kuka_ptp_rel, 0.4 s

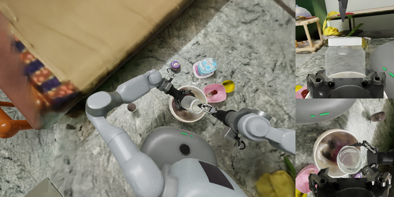R joints -127 -54 102 124 5 -8 -58, 351 19 485, 16 30 -94, 15 93 32, 95. L joints 0 -33 65 -84 -49 -28 57, 374 62 362, -18 -92 -35, -97 23 -12, 90. Camera 213 280 1305, 11 5 -99, 33 -94 -1

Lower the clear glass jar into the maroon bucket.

R: PTP_REL {A1 0.38, A2 -0.43, A3 0.25, A4 0.34, A5 0.22, A6 -1.30, A7 -0.30}
R: GRIP(96.5)
L: PTP_REL {A1 1.62, A2 -0.09, A3 -1.44, A4 -0.56, A5 0.11, A6 0.38, A7 -0.56}
L: GRIP(49.0)
